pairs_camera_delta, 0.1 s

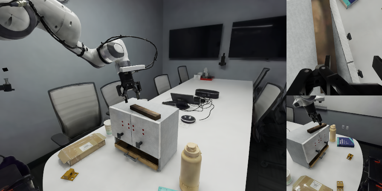R -59 28 784, 28 96 -1, -82 23 -52, 74. Camera 664, -3 -95 -30

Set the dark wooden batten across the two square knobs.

position x=+43 y=+7 z=+20 rotation rx=-3.3 ry=-6.8 rz=-1.8 grip=-1
